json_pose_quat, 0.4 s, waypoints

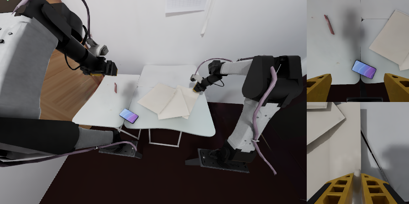R 462 -206 51, 26 42 -87, 90 -43 5, 9. L 268 315 316, 46 0 -89, 0 -100 0, 73. Camera -60 31 554, 59 12 -80, 12 -99 -6
{"right": {"position": [0.462, -0.206, 0.051], "rotation": [0.114, -0.814, -0.521, -0.230], "gripper": 0.009}, "left": {"position": [0.268, 0.315, 0.316], "rotation": [0.001, 0.971, 0.001, 0.239], "gripper": 0.073}}

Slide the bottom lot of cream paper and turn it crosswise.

{"right": {"position": [0.386, -0.200, 0.042], "rotation": [0.075, -0.912, -0.335, -0.223], "gripper": 0.000}, "left": {"position": [0.262, 0.247, 0.269], "rotation": [0.022, 0.968, -0.083, 0.236], "gripper": 0.026}}
